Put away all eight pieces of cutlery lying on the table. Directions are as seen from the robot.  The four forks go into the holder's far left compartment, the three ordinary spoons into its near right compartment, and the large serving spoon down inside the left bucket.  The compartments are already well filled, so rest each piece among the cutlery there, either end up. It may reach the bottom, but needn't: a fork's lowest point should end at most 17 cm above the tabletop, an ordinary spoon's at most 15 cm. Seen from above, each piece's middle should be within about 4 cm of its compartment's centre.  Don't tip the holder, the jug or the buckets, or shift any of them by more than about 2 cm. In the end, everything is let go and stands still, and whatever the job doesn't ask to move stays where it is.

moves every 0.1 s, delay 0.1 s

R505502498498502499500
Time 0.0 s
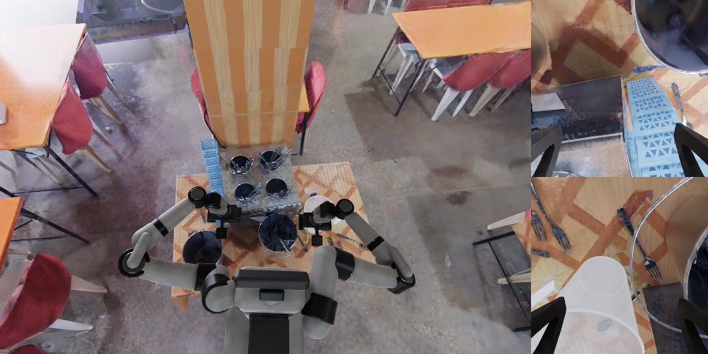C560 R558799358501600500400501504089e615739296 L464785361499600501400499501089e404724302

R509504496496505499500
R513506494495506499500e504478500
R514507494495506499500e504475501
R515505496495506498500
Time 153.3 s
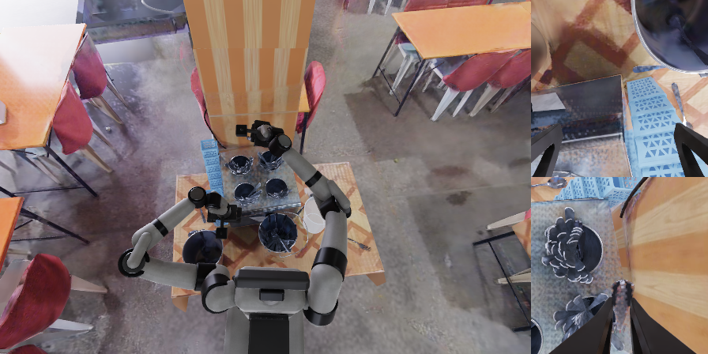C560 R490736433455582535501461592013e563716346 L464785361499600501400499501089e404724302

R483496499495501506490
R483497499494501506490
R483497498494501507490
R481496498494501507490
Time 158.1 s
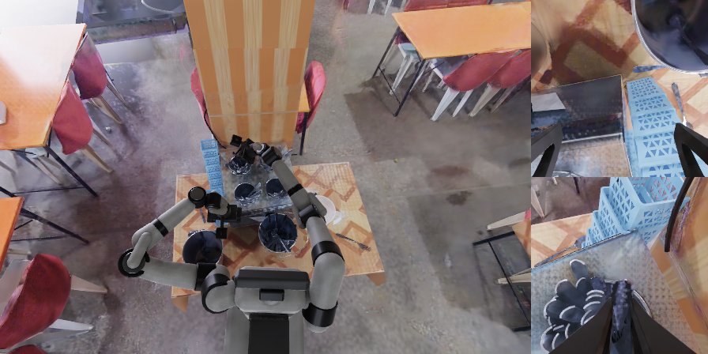C560 R471771434430569519519493598014e548738347 L464785361499600501400499501089e404724302

R501510499
R501510500
R501510499
R500509499
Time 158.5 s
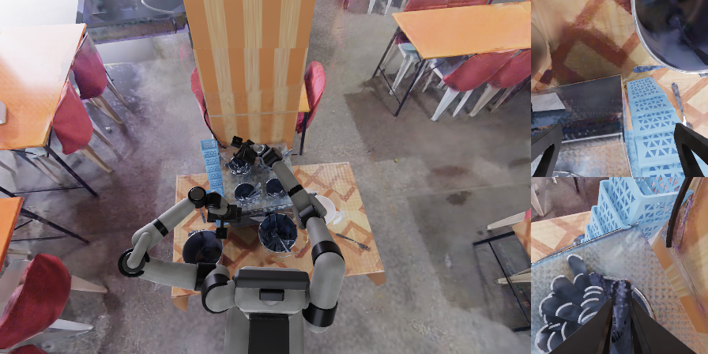C560 R472773435430569519519493598014e548739346 L464785361499600501400499501089e404724302

R500508499
R500508499
R500509499
R500509499
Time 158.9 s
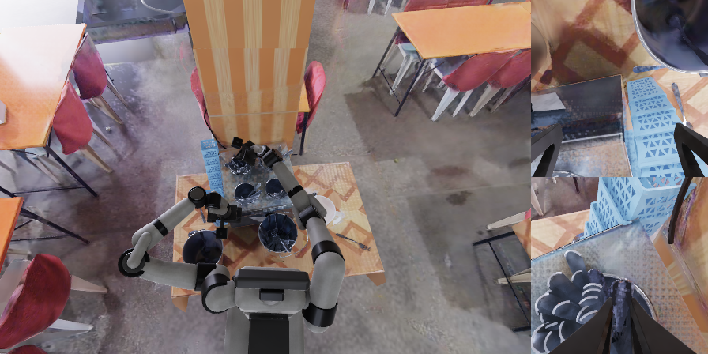C560 R472775435430569519519493598014e548740346 L464785361499600501400499501089e404724302

R500507499
R499505499
R499503499
R499503499
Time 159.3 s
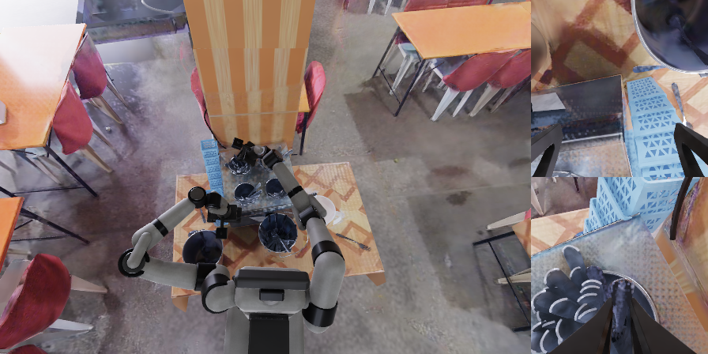C560 R472776435430569519519493598014e548740346 L464785361499600501400499501089e404724302

R499503499
R499503499
R499503499
R499503499
R499503499
R499503499
R500503499
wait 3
